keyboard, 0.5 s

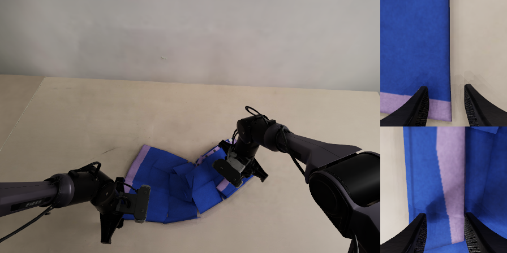R 149 680 315, 1 100 -2, -70 2 72, 35. L -195 686 180, 0 100 -1, -5 -1 -100, 35. Camera 708, 0 81 58, 100 0 0

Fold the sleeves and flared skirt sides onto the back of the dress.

R> a1 f1 w1 x35 L> r1 w1 x35
